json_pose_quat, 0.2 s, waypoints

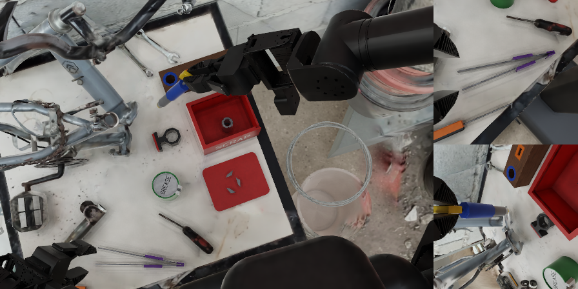R 490 -8 230, 35 70 -62, -75 61 26, 10. L 230 324 92, 3 -35 -94, -71 65 -26, 43. Camera 160 53 1041, 22 -8 -97, -33 -94 0
{"right": {"position": [0.490, -0.008, 0.230], "rotation": [0.328, -0.336, 0.835, 0.288], "gripper": 0.010}, "left": {"position": [0.230, 0.324, 0.092], "rotation": [0.054, 0.382, -0.907, 0.168], "gripper": 0.043}}

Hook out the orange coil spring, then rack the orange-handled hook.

{"right": {"position": [0.543, -0.001, 0.240], "rotation": [0.272, -0.436, 0.836, 0.192], "gripper": 0.000}, "left": {"position": [0.209, 0.392, 0.076], "rotation": [0.154, 0.488, -0.845, 0.153], "gripper": 0.042}}
